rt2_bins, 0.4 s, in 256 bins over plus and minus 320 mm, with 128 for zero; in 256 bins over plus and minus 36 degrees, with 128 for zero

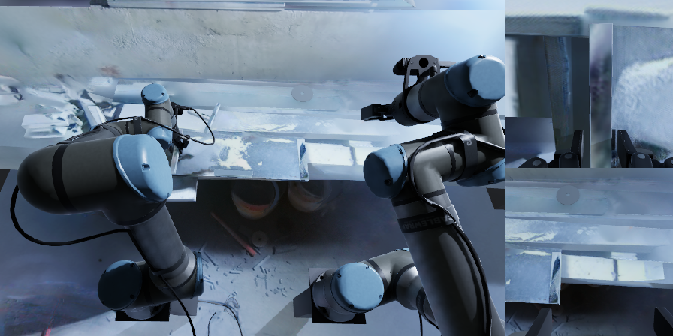R 373 -358 435, 48 2 -88, 2 -100 -1, 87. L 507 264 53, 1 0 -100, -3 -100 0, 34. Camera -92 -35 1033, 47 0 -88, 1 -100 0

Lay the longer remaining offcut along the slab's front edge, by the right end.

0 128 128 128 128 128 128 0 128 128 141 128 129 126 159
